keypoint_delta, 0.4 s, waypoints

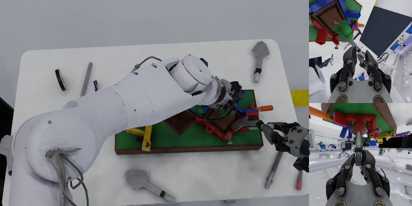R 319 822 275, -62 57 54, -66 -1 -75, 17. L 224 775 342, 65 74 16, 63 -65 43, 23. Camera 1019, 0 92 39, 100 0 0

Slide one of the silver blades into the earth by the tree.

R498509502490500486512501511 L500500500503497502497503498
